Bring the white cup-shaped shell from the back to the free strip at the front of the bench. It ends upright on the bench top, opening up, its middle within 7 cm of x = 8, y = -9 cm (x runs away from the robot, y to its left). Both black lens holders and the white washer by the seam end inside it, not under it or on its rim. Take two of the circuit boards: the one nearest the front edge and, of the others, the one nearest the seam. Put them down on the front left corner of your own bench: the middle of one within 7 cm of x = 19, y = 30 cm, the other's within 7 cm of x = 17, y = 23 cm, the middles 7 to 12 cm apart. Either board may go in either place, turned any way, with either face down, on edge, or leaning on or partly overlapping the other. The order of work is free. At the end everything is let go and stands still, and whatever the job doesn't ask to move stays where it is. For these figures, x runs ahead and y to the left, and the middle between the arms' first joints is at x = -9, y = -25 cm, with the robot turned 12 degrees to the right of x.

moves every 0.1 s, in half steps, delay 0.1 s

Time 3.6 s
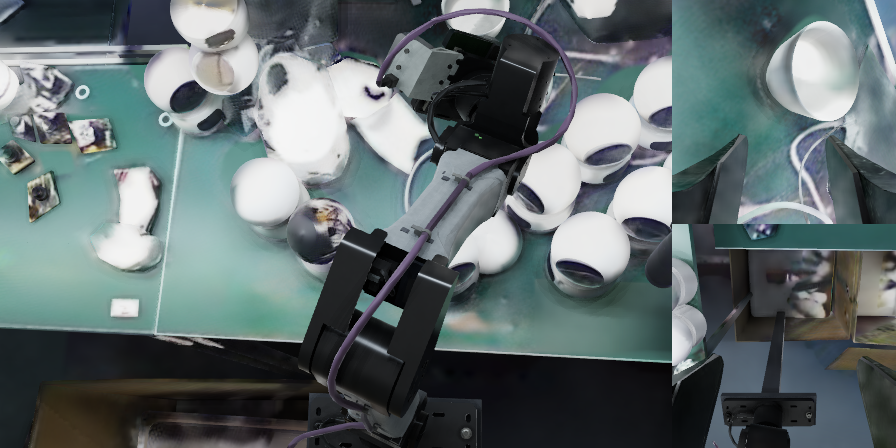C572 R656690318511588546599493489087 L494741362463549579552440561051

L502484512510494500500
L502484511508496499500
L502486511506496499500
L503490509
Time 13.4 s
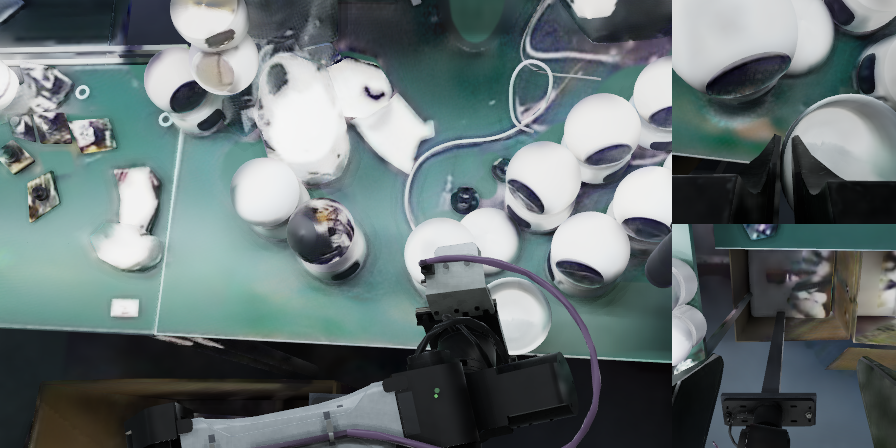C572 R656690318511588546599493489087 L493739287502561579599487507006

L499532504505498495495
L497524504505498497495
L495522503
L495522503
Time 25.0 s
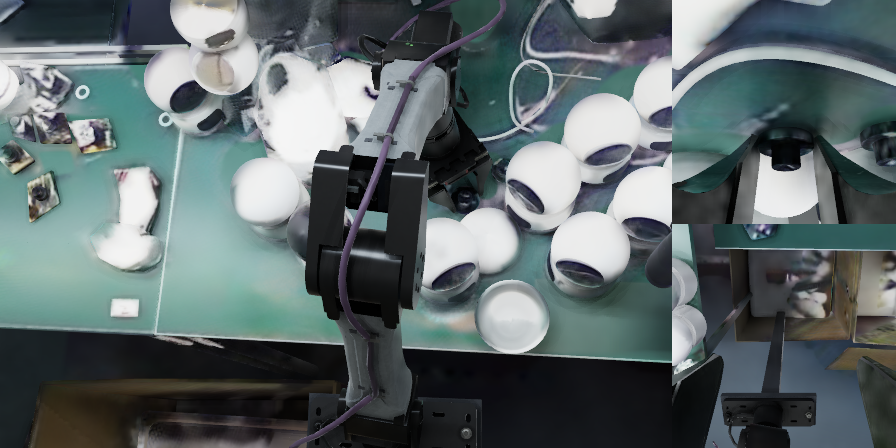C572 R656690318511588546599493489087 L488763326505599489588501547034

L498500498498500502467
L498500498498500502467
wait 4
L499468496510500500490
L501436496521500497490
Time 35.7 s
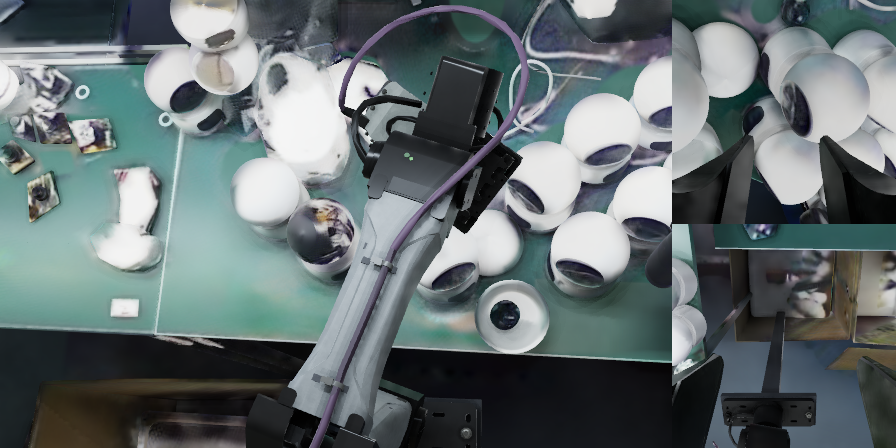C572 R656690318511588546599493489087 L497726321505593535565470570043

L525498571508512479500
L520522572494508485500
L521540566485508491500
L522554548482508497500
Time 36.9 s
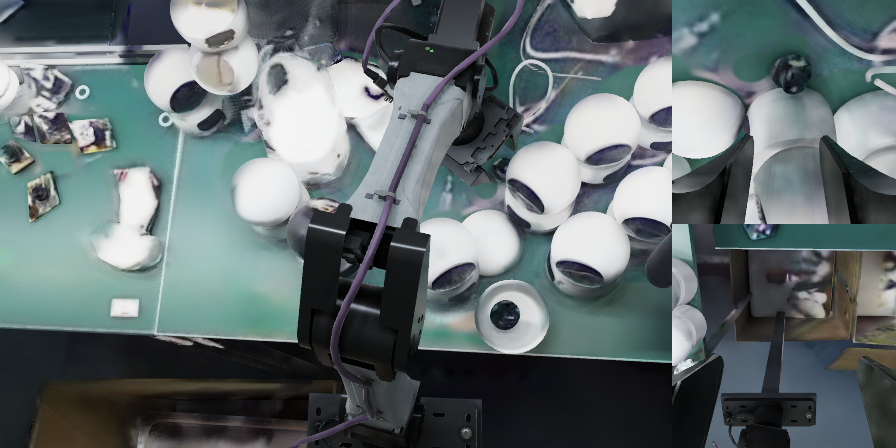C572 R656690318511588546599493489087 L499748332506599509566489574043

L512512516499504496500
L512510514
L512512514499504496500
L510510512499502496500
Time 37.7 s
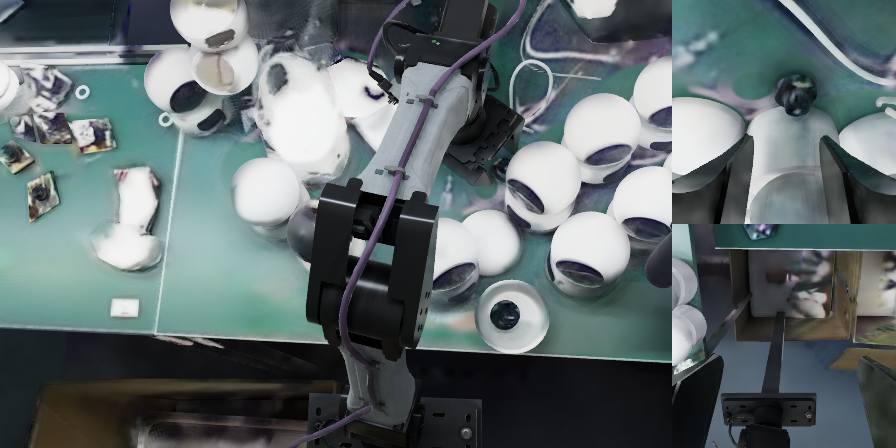C572 R656690318511588546599493489087 L499752332506600504567493574043

L510494512505502495500
L510494512503502494500
L509496510
L507498507
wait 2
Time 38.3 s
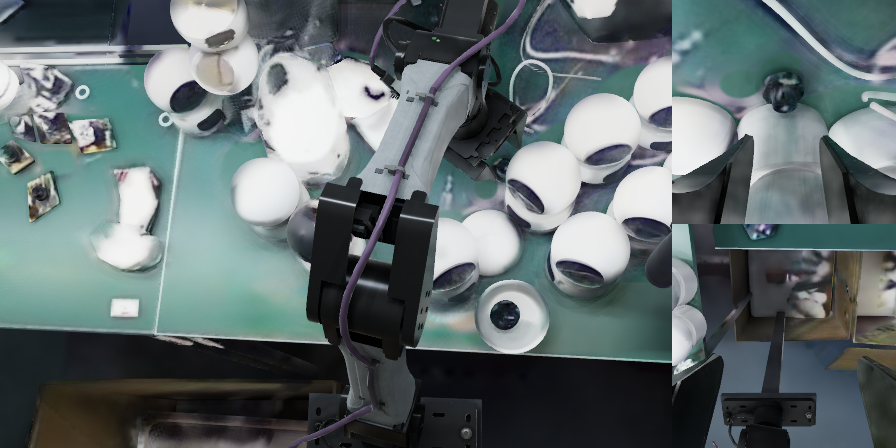C572 R656690318511588546599493489087 L500752334508600505567491574043

hold
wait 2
L498518502495500503500
L498530502491500503500
L498538502489500504500
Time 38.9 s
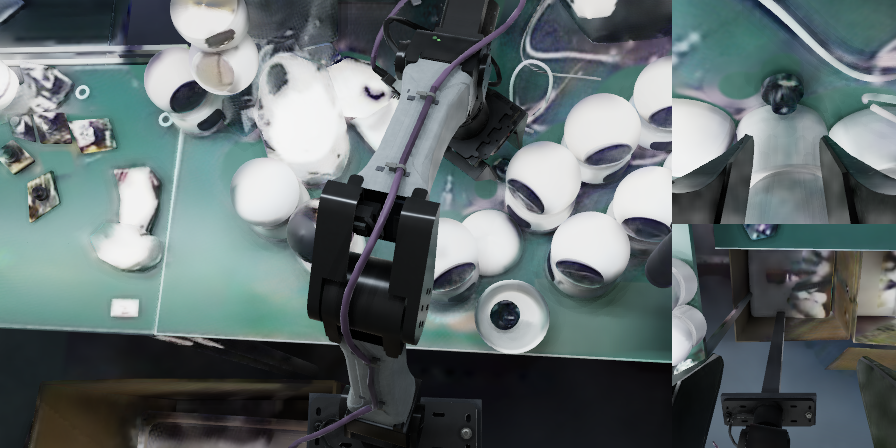C572 R656690318511588546599493489087 L500754334507600503567493574043

L498526502493500503500
L499518504495500503500
L499514504498500502500
L497516504495500503500
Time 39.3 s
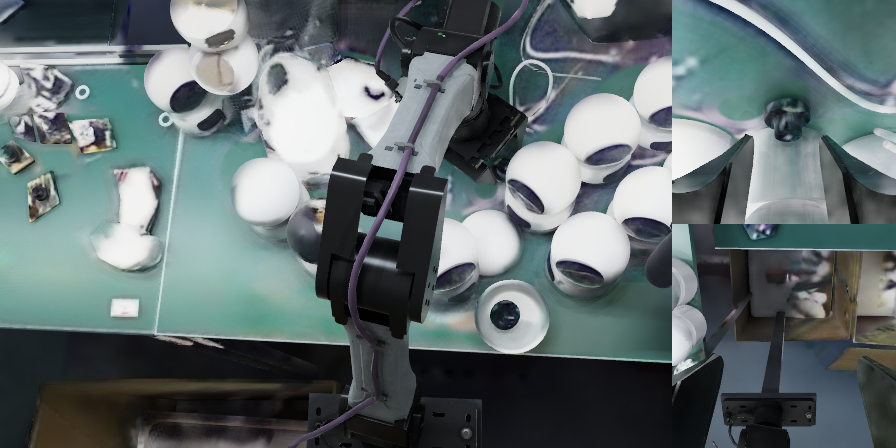C572 R656690318511588546599493489087 L500758334506600499567496574043

L496518499493500503500
L496518499493500503500
L496516499493500503500
L496514497493500503500
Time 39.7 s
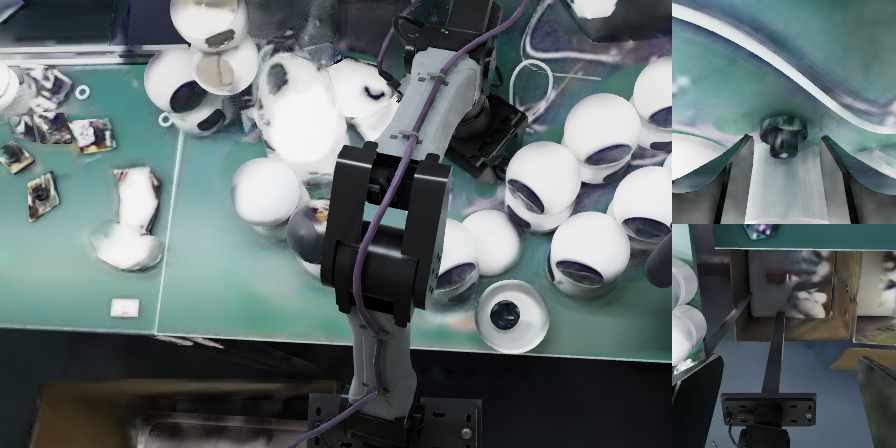C572 R656690318511588546599493489087 L500761335506600496567499574043

L496508497
L497504495
L497500495
L497500495
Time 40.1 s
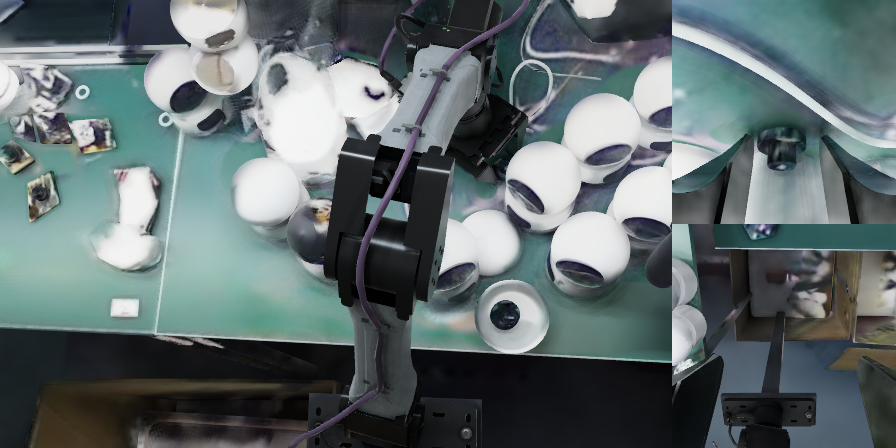C572 R656690318511588546599493489087 L500762335505600496567500574043

L495500493
L495500493
L495500493
L497500491
L497500493
L497500491
L497500493
L497500493
L497500493
L499500496
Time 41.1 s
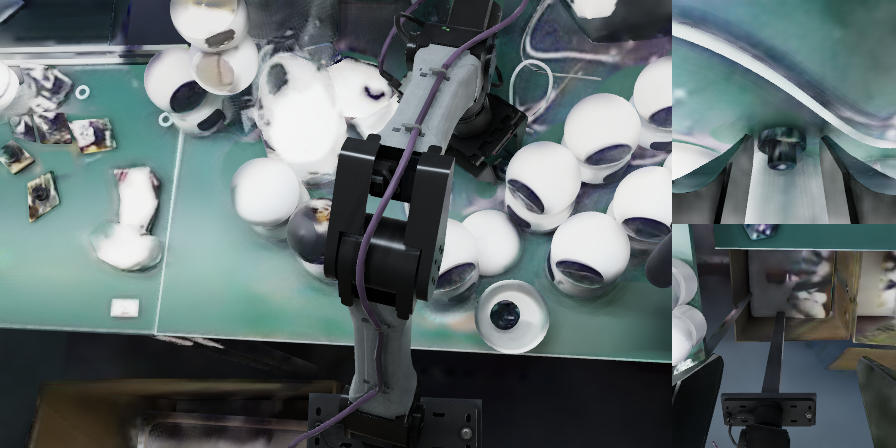C572 R656690318511588546599493489087 L500762335505600495567500574043

hold
hold
hold
hold
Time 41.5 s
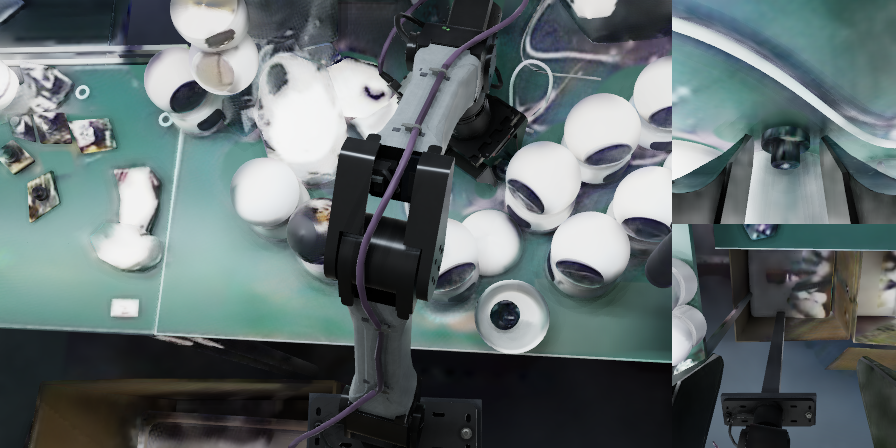C572 R656690318511588546599493489087 L500762335505600494567501574043

L500500500500498500460
L500500500500500500460
L500500500500500500472
L500500500500498500472
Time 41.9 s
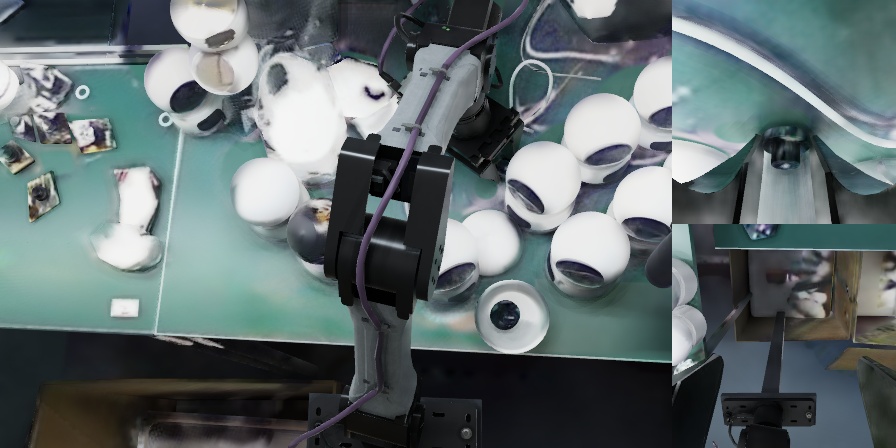C572 R656690318511588546599493489087 L500762335505600494567501574030

L500500500500498500472
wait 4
L500470498511500498490
L500440498519500495490
L500396498529500497490
L500360500537500496490
L498346500536500500490
L495348495534500506490
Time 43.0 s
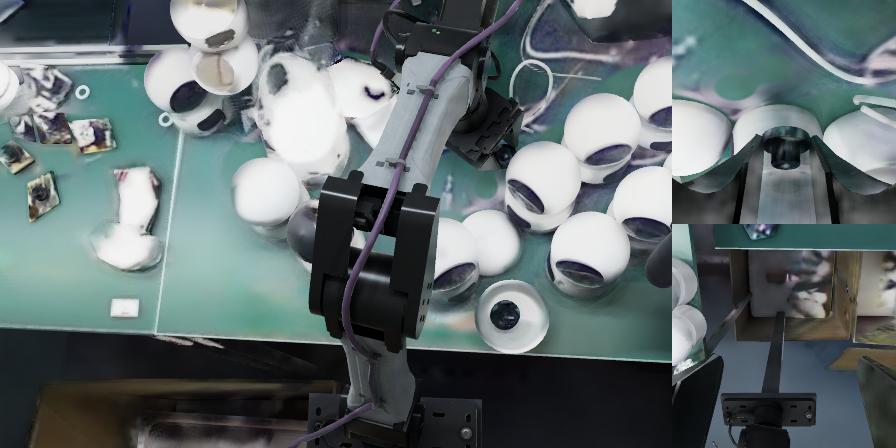C572 R656690318511588546599493489087 L500745335508599509567488573030

L496366489531500507490
L500380478531500507490
L499408455531500507490
L497428445531500507490
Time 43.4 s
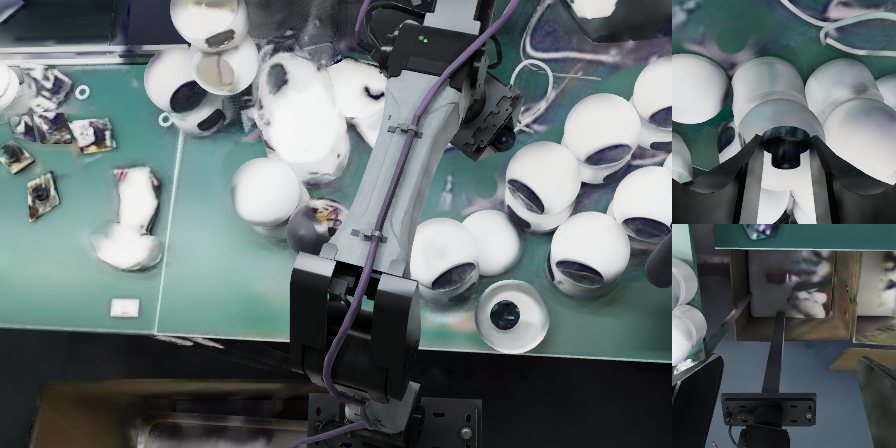C572 R656690318511588546599493489087 L499728333506597523567479571030

L496464428531500507490
L493494420529498507490
L495506434527498507490
L500504449532496503490
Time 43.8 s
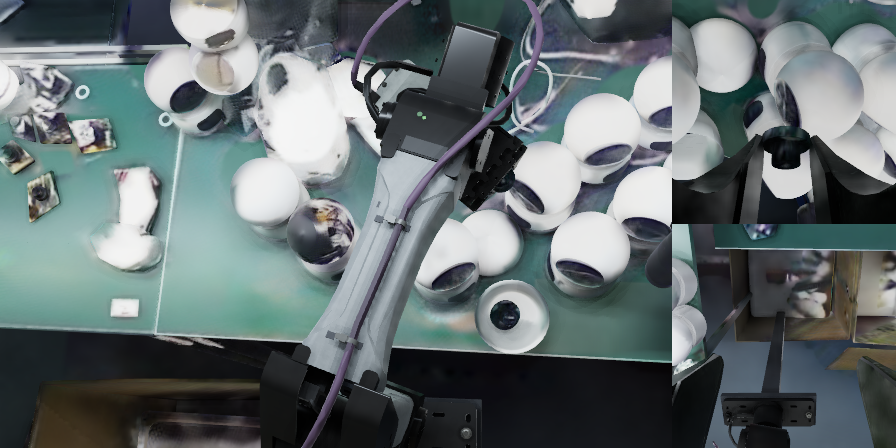C572 R656690318511588546599493489087 L498725316502596529570478568029

L503504458538496500490
L504508450539496498490
L504498474535496498490
L506498479535494498490
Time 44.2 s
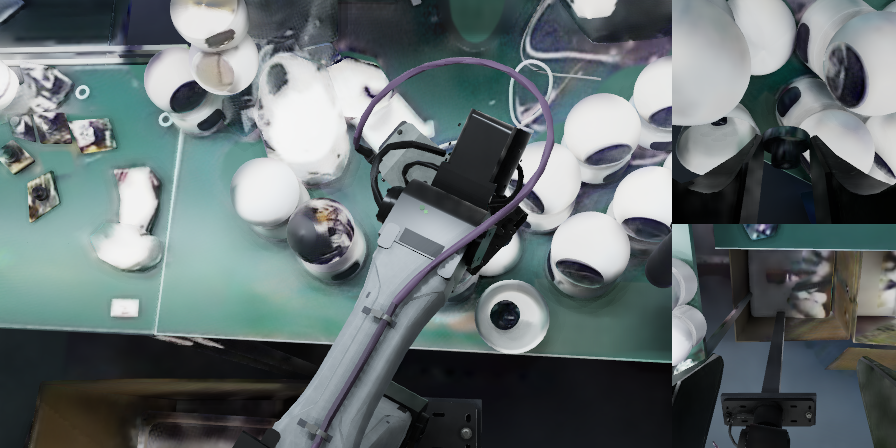C572 R656690318511588546599493489087 L497728305500593537571474565029

L505506472535494498490
L504516452535494498490
L502502476531492495490
L500504486529490497490
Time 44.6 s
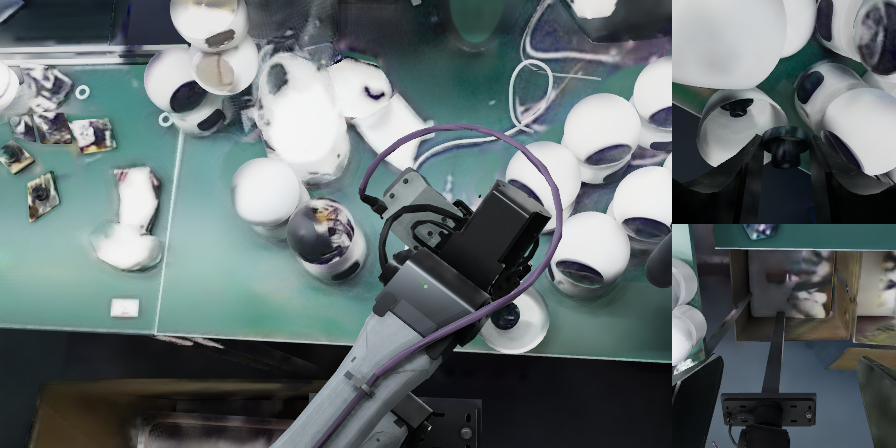C572 R656690318511588546599493489087 L498731294501588548574467559029

L498514486526488500490
L498522475526492500490
L496510489523490498490
L490508500515488505490
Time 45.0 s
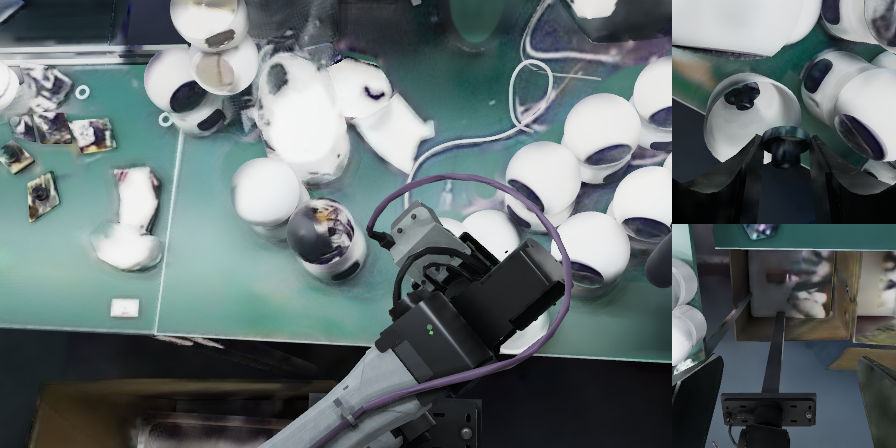C572 R656690318511588546599493489087 L499734289500584554574463557029

L491512503509490510490
L495518495504494513490
L496514499504494511490
L495512503504494511490
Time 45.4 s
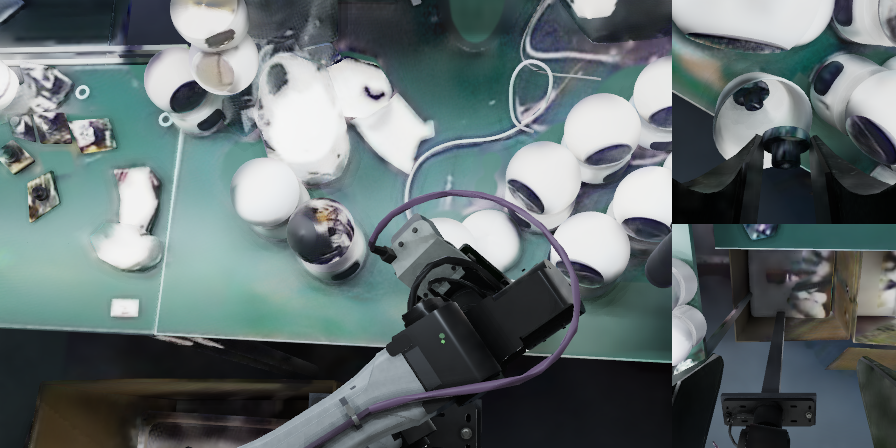C572 R656690318511588546599493489087 L498736287494585553574468559029

L497510508505496509490
L499510508502498511490
L501510506502500511490
L501506506505500509490
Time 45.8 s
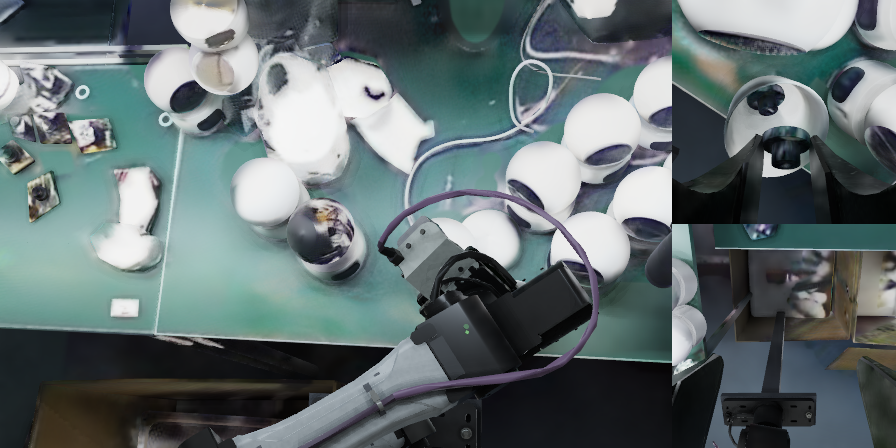C572 R656690318511588546599493489087 L498739287487586550575476561029

L503498509508500503490
L504492511510500500490
L502490511511500498490
L502488511511500498490
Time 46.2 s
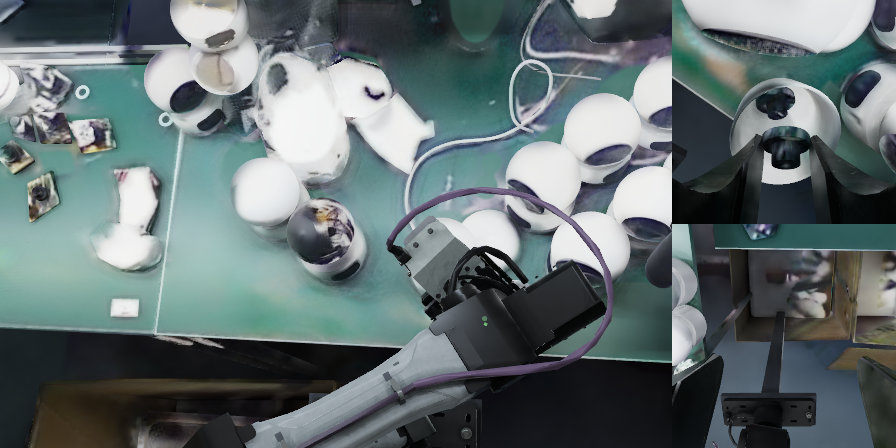C572 R656690318511588546599493489087 L498740287484586548576479562029

L502488511511500498490
L502490511511500498490
L503490509509500497490
L503490509507500497490
L503492507505500497490
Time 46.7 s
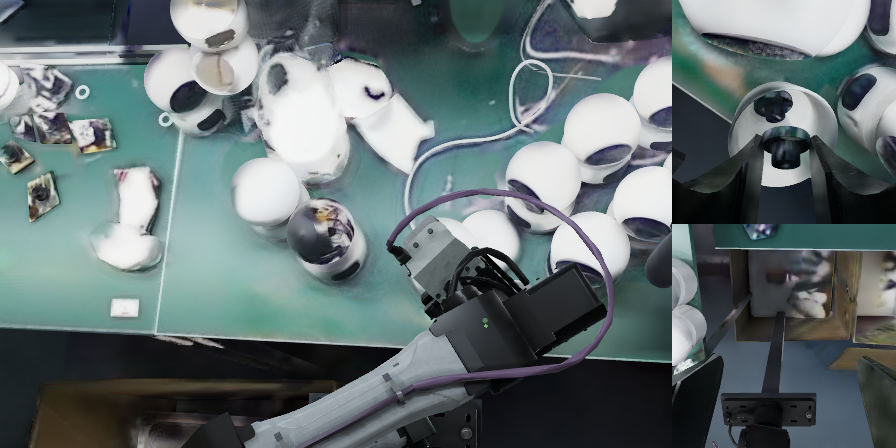C572 R656690318511588546599493489087 L497740287484585550576478561029

L505494505
L506496503
L506498501
L506498501
